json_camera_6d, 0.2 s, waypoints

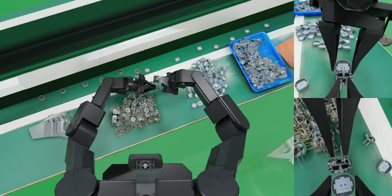R 83 -50 1227, -45 23 86, 8 -95 29, 28. L 34 -54 1210, 96 4 27, 7 92 -39, 8. Camera 1226, 0 -35 -94
{"right": {"position": [0.083, -0.050, 1.227], "rotation": [-0.889, -0.197, -0.414, 0.076, -0.954, 0.289], "gripper": 0.028}, "left": {"position": [0.034, -0.054, 1.210], "rotation": [0.261, -0.398, -0.879, 0.074, 0.916, -0.393], "gripper": 0.008}}

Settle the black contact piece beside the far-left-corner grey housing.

{"right": {"position": [0.083, -0.050, 1.227], "rotation": [-0.889, -0.197, -0.414, 0.076, -0.954, 0.289], "gripper": 0.023}, "left": {"position": [0.040, -0.056, 1.212], "rotation": [0.262, -0.401, -0.878, 0.067, 0.915, -0.398], "gripper": 0.003}}
